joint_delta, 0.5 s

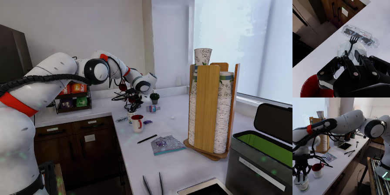R joints 21 52 -1 -66 36 109 65, 640 386 106, -29 49 -82, 87 50 -1, 28. Camera 130 -562 511, 55 79 -27, 81 -58 -5

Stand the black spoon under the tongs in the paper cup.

R500492501490499503502501
